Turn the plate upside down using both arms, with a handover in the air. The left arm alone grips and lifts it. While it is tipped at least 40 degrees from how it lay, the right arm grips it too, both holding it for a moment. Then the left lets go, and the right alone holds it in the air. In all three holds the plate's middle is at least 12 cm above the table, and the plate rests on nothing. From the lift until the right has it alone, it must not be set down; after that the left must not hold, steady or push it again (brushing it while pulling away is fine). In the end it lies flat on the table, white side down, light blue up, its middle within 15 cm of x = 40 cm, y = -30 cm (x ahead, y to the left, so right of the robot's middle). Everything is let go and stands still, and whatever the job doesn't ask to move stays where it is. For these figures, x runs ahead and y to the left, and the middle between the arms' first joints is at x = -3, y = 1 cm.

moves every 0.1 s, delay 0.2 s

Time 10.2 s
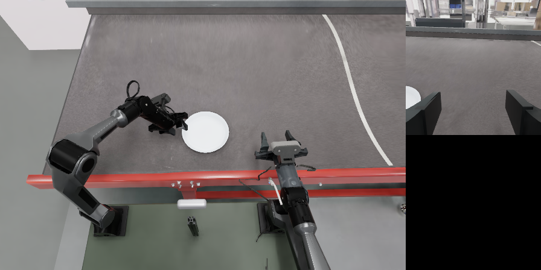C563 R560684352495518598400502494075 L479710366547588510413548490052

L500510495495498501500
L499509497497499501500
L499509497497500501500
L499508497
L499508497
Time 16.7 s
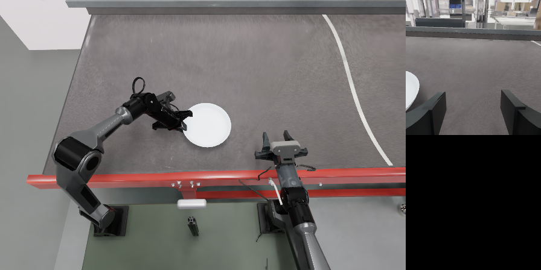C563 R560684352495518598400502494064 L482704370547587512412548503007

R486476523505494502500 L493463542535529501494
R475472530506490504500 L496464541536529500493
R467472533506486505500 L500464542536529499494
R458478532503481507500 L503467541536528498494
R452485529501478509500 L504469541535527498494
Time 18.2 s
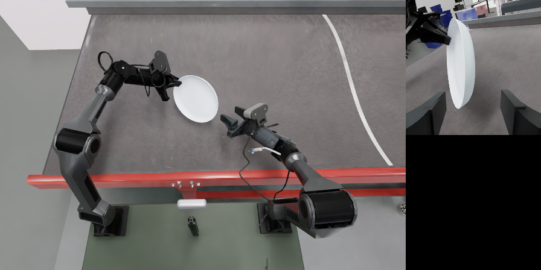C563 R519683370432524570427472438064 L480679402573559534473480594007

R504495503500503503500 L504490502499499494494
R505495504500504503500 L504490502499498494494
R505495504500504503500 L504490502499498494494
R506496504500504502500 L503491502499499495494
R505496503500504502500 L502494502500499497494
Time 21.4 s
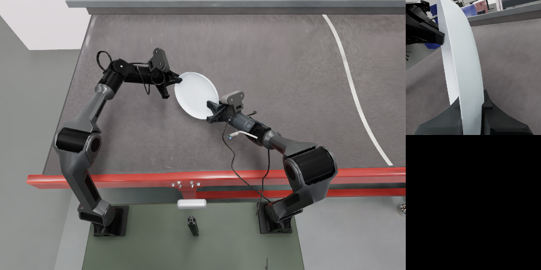C563 R504687386434525571425469441013 L481676403576555535470481594007

R498495500 L501500498
R498495500 L501501498
R498496499 L501501498
R498496499 L501501498
R498496499 L501501498
R498496499
R499497499
R499497499
R498497499
R499498499
R499498499
R499498500
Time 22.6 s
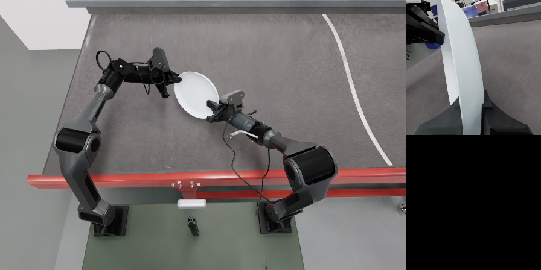C563 R504687386434524571425471440013 L480676403576555535470481594007

R499498500
R499498499
R499498499
R499498500
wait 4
L500501500500500500514
L499501500500500500514
L497499499500500500526
R502504500 L493498501500499500517
R503506500497502499490 L486493499501498500518
R504507500497502499490 L479487498502497500511
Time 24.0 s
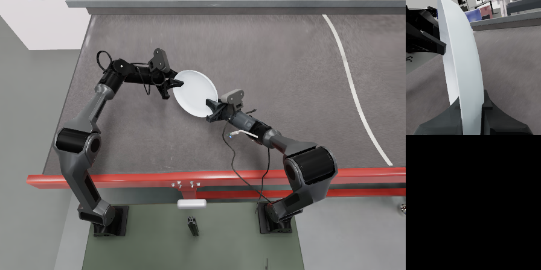C563 R503684386432521570427471438013 L482676400577555532473483595038

R508506502498502496490 L469481496502497500505
R511504503500503494490 L464477494503497500500
R521499507505503486490 L464478494502497500500
R528495510509503479490 L466480495502497500500
R536492513513502472490 L474486497
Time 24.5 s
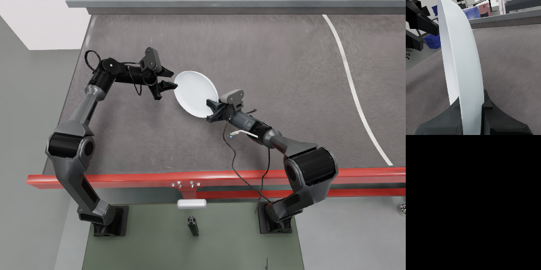C563 R506685387435525572424479439013 L472669396577555532472483595045

R541492515515503468490 L479490500
R543494516516503465490 L485495503
R544496516515504464490 L489498505
R544499515515505464490 L491499506
R544501515515505464490 L491499507502498500500
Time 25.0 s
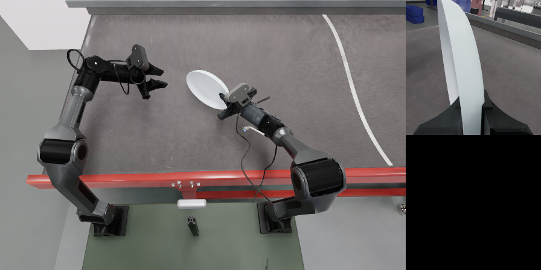C563 R521680393447532579425527439013 L468666394577555532473483595045

R544504515515506464490 L491500507502497500500
R544506516515507464490 L494500505
R544511515515507465490 L496499504
R544516513514507465490 L498498504
R542526511513506465490 L499498504
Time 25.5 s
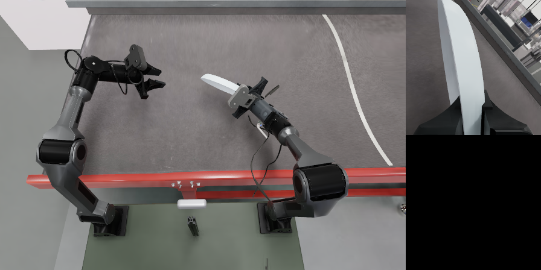C563 R533678398463531588446570453013 L466666394577555533471483594045

R539531511513505466490 L499499503
R536537511514504466490 L500499502
R535539512515504466490
R529539509513503473490
R522537506510502479490
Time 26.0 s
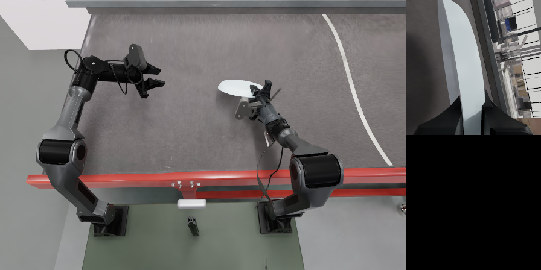C563 R549692403483525595489596473013 L466666395576554535470482594045

R512526502507501488490
R506516500504500494490
R503507499
R501504498
R501503498
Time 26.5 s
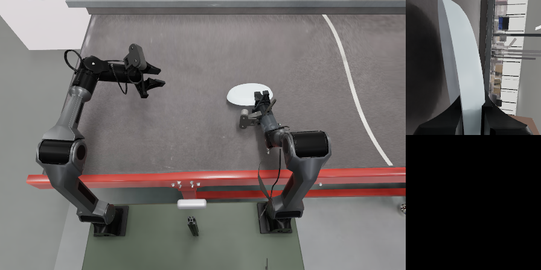C563 R553700405487520597503598480013 L466666395576554535470482594045

R500504497
R501504497
R500503497
R500503498
R499502499
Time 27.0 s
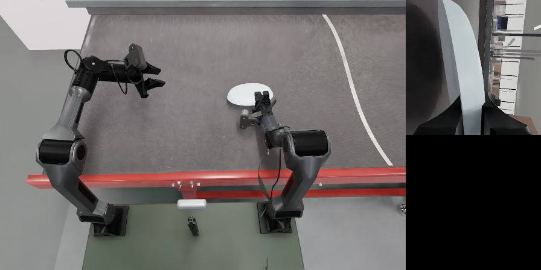C563 R554700404487519597503598481013 L466666395576554535470482594045

hold
hold
hold
R500504498497500500514
R500509497494500500509
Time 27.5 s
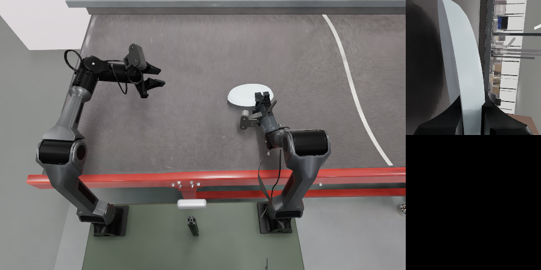C563 R554700404487519597503598481013 L466666395576554535470482594045

R501514495489500499521
R501518493484500498515
R501519493482500497524
R501517494482500497517
R501516494483500498518
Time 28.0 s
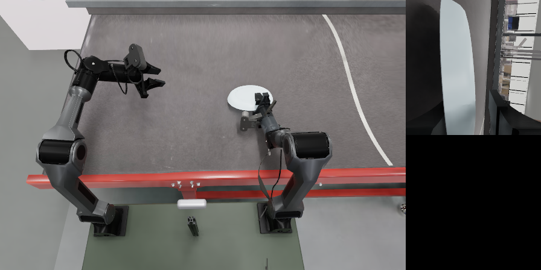C563 R554705402487532594504595468045 L466666395576554535470482594045

R501517493484500498511
R502517490484500498505
R504517487485501497500
R505512482488501498500
R505508477492501498500
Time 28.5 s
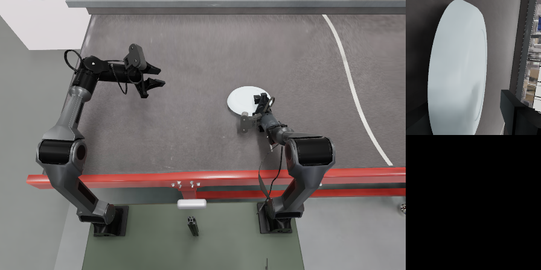C563 R554711398487551585507586450063 L466666395576554535470482594045

R505506473494501499500
R506509469495501499500
R507509469495501499500
R506509469495501499500
R505506470497501499500
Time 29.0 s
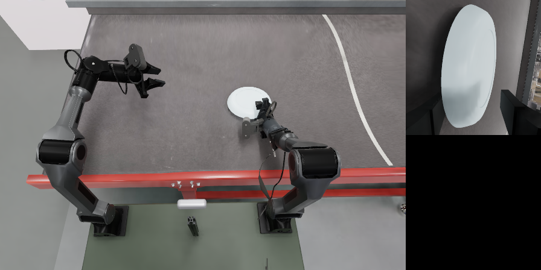C563 R556711390488553584507585447063 L466666395576554535470482594045

R505504469
R504506478497501499500
R505500478498500499500
R505494475500500500500
R504491478501501500500
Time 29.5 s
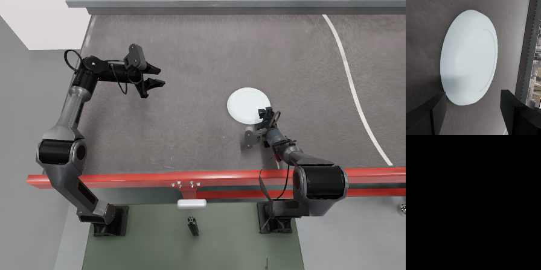C563 R557708381488551585507586450063 L466665395576554535470482594045

R503494483500501500500
R505502490
R505510493495502500500
R504515494493502499500
R505516495493502499500
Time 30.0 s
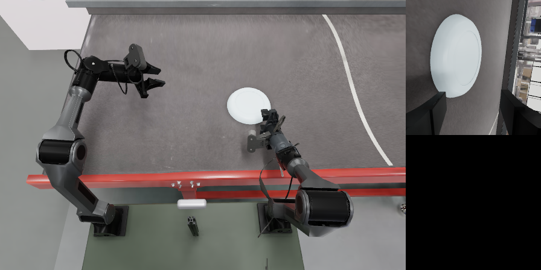C563 R557700376486543589507590457063 L466665395576554535470482594045

R505516495493502499500
R504516495493502499500
R504514496494502499500
R502511497496501500500
R501507499
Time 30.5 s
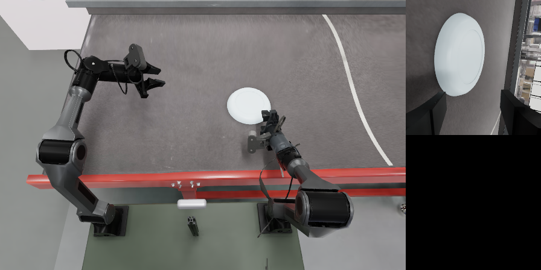C563 R558702375488546588507589454063 L466665395576554535470482594045

R500504499
hold
hold
hold
hold
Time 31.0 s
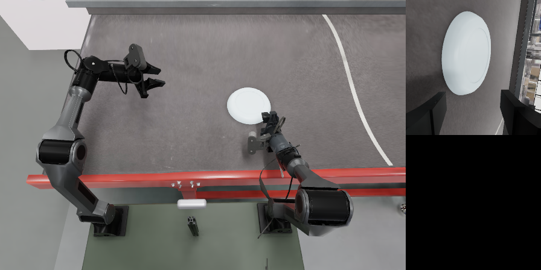C563 R558704375488548587507588452063 L466665395576554535470482594045

hold
hold
hold
hold
hold
hold
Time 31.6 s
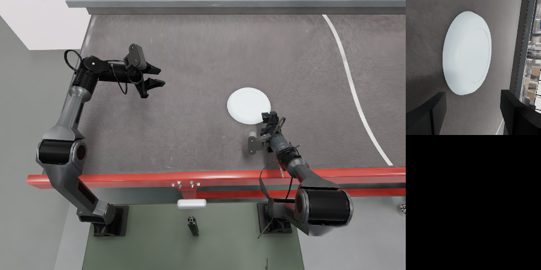C563 R558704375488548587507588452063 L466665395576554535470482594045

hold
hold
hold
hold
hold
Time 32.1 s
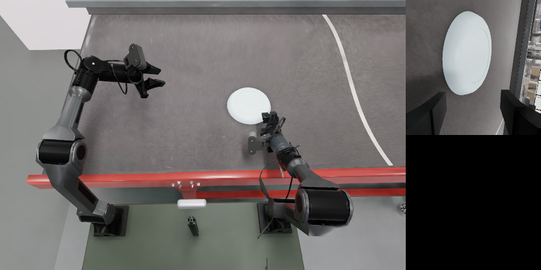C563 R558704375488548587507588452063 L466665395576554535470482594045

done
